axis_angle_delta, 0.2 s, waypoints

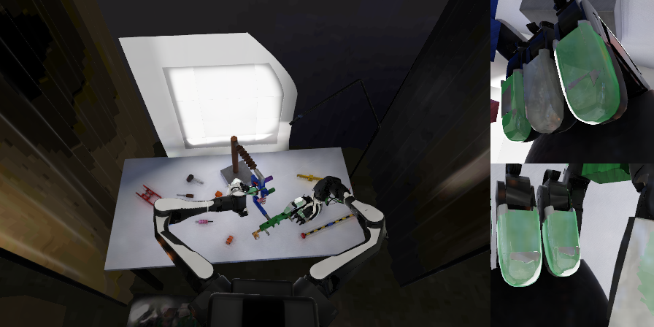R 341 -125 124, 13 99 -10, 15 8 99, 27, tips 45 103 74, 49 50 78, 24 79 11, 36 79 -5, 51 78 -21. L 448 19 135, 46 -78 -43, 57 63 -53, 20, tips 21 -97 66, 22 -50 70, 16 -78 7, 32 -76 -5, 50 -74 -17. Camera -192 45 1306, 56 2 -83, 3 -100 0

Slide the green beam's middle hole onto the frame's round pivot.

right position: 0.1 0.2 0.0; rotation: 0.68 -0.72 -0.13 0.3; gripper: 0.7; thumb: 0.0 0.0 0.0; index: 0.0 0.0 0.0
left position: 0.5 -0.4 0.0; rotation: 0.01 -0.22 0.98 1.6; gripper: 0.5; thumb: 0.0 -0.1 0.0; index: 0.0 0.0 0.0
